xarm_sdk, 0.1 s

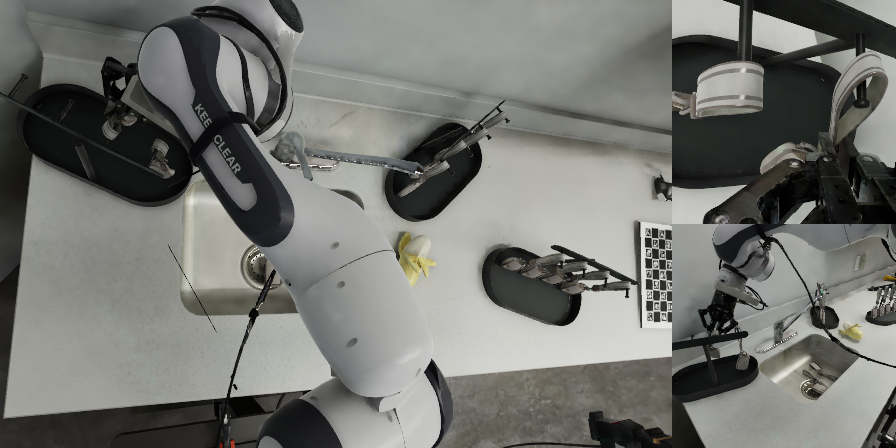R 734 287 301, -11 59 -80, 30 79 54, 9. Camera 441 204 1018, 15 -36 -92, -4 -93 36
arm.set_servo_cartesian([733.9, 286.6, 300.8, 146.0, -15.5, 169.1])
arm.set_gripper_position(88)

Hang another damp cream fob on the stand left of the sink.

arm.set_servo_cartesian([725.4, 293.7, 298.6, 146.2, -15.2, 169.0])
arm.set_gripper_position(389)
